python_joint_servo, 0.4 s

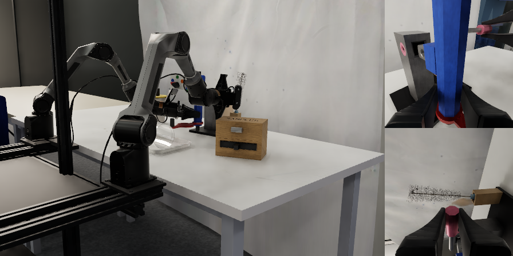R joints 15 123 -71 4 -42 90, 557 -95 161, 94 30 -12, -13 1 -99, 17. L joints -24 131 -66 20 -54 -12, 514 44 87, 80 -58 -16, -59 -81 0, 32. Camera -523 -1103 349, 65 73 -20, 75 -66 0
right.servo_j([0.253, 2.150, -1.237, 0.075, -0.725, 1.572])
right.gripper.move(0.017)
left.servo_j([-0.414, 2.287, -1.154, 0.354, -0.937, -0.215])
left.gripper.move(0.032)

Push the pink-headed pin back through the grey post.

right.servo_j([0.269, 2.250, -1.325, 0.086, -0.843, 1.538])
right.gripper.move(0.000)
left.gripper.move(0.000)
